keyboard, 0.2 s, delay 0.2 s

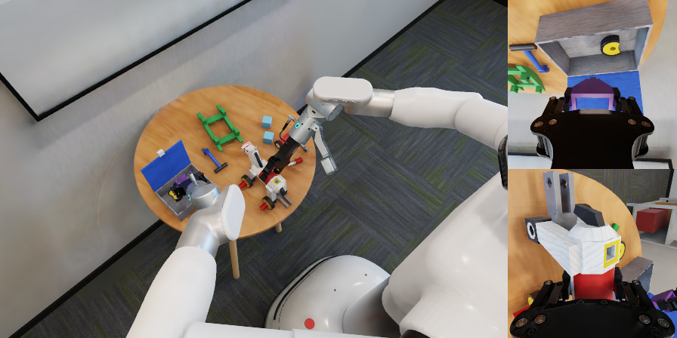R 48 850 473, -54 71 -46, -53 -71 -47, 40. L -183 816 435, -39 71 59, -83 0 -56, 50. Camera 932, 0 86 50, 100 0 0

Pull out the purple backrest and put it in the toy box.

R> w1 x40 L> a1 f18 x41
